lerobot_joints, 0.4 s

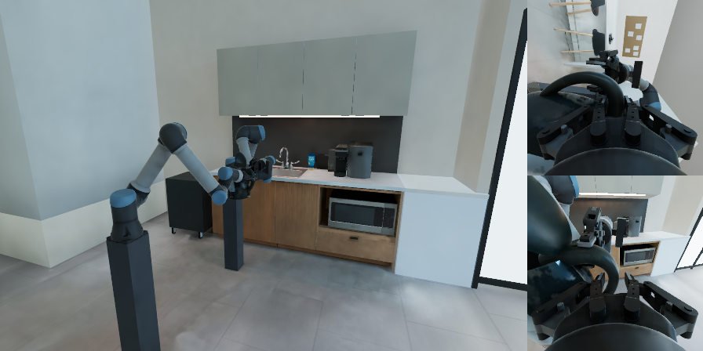R joints -153 -54 108 -206 -42 -20, 458 -17 213, 19 93 -31, 98 -21 -2, 40. L joints -230 -46 95 -221 -142 -89, 418 16 262, -21 -97 -8, 8 -10 99, 32. Camera 1099 -1557 611, -33 92 -22, 94 34 0
{"right_j1.pos": -153.4, "right_j2.pos": -54.5, "right_j3.pos": 108.2, "right_j4.pos": -206.0, "right_j5.pos": -41.6, "right_j6.pos": -20.4, "right_grip.pos": 47, "left_j1.pos": -229.7, "left_j2.pos": -46.3, "left_j3.pos": 95.0, "left_j4.pos": -220.5, "left_j5.pos": -142.3, "left_j6.pos": -89.4, "left_grip.pos": 37}

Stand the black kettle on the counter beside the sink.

{"right_j1.pos": -161.2, "right_j2.pos": -64.5, "right_j3.pos": 119.8, "right_j4.pos": -202.6, "right_j5.pos": -34.9, "right_j6.pos": -26.7, "right_grip.pos": 82, "left_j1.pos": -224.5, "left_j2.pos": -48.1, "left_j3.pos": 101.7, "left_j4.pos": -225.0, "left_j5.pos": -144.6, "left_j6.pos": -88.9, "left_grip.pos": 0}
